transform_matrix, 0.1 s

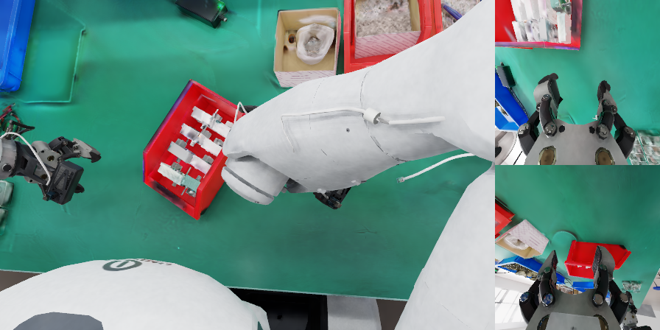R 315 -89 151, 21 6 -98, -84 52 -15, 70. L 294 309 153, 6 -41 -91, -85 46 -26, 70. Camera 151 -200 850, 21 24 -95, 5 -97 -23
right matrix: -0.500 -0.841 0.208 0.315 -0.851 0.521 0.062 -0.089 -0.160 -0.146 -0.976 0.151; gripper: 0.070
left matrix: -0.529 -0.847 0.057 0.294 -0.787 0.464 -0.407 0.309 0.318 -0.260 -0.912 0.153; gripper: 0.070

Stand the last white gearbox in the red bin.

right matrix: -0.499 -0.841 0.207 0.314 -0.852 0.521 0.062 -0.089 -0.160 -0.146 -0.976 0.151; gripper: 0.071
left matrix: -0.528 -0.847 0.061 0.296 -0.789 0.463 -0.405 0.312 0.315 -0.262 -0.912 0.153
